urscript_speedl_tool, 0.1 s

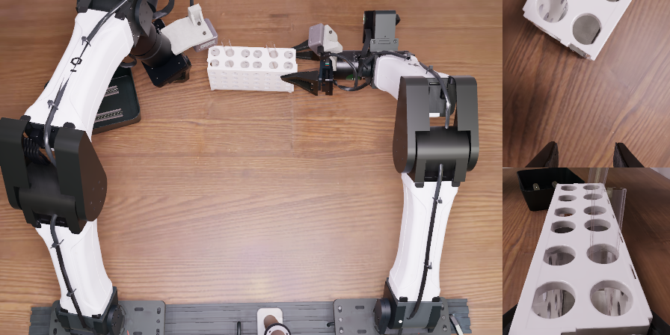R 64 834 433, -98 16 8, 8 1 100, 52. L -139 778 396, 27 96 11, 49 -4 -87, 31. Camera 906, -1 97 26, 100 1 0

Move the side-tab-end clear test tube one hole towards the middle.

speedl(in_tool([0.000, 0.000, 0.000, 0.00, 0.00, 0.00]), a=5) # right
rq_move(226) # right
speedl(in_tool([0.109, 0.030, 0.036, 0.02, 0.47, -0.21]), a=5) # left
rq_move(173) # left
